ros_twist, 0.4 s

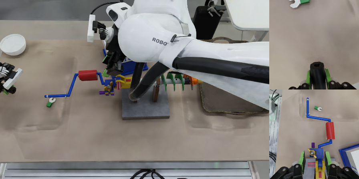R 419 71 264, -2 48 -87, 100 3 -1, 44. L 462 492 58, 0 0 -100, -94 35 0, 29. Camera -13 -7 858, 51 -2 -86, -1 -100 2

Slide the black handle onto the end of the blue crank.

right_twist: {linear: {x: 0.000, y: 0.000, z: 0.000}, angular: {x: 0.00, y: 0.00, z: 0.00}}
right_gripper: {position: 0.044}
left_twist: {linear: {x: -0.053, y: -0.079, z: 0.055}, angular: {x: -0.01, y: 0.00, z: 0.24}}
left_gripper: {position: 0.000}
